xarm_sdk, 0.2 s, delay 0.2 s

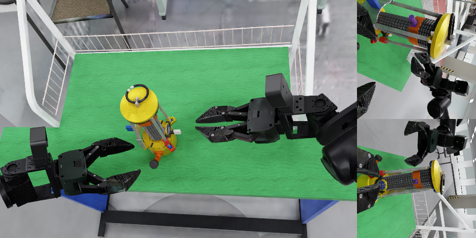R 441 -102 165, 2 96 -29, 99 -5 -12, 14. L 359 25 162, 35 -89 -30, -83 -44 34, 74. Camera 160 -200 874, 38 19 -91, 10 -98 -16
right.set_servo_cartesian([441.2, -102.2, 164.9, -158.5, -71.5, 66.4])
right.set_gripper_position(128)
left.set_servo_cartesian([359.0, 25.3, 161.6, 131.8, -63.0, -17.1])
left.set_gripper_position(672)

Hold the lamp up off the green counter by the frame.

right.set_servo_cartesian([425.7, -126.6, 201.5, -117.2, -78.1, 20.1])
right.set_gripper_position(130)
left.set_servo_cartesian([388.6, 59.3, 180.0, 143.5, -70.1, -36.8])
left.set_gripper_position(678)
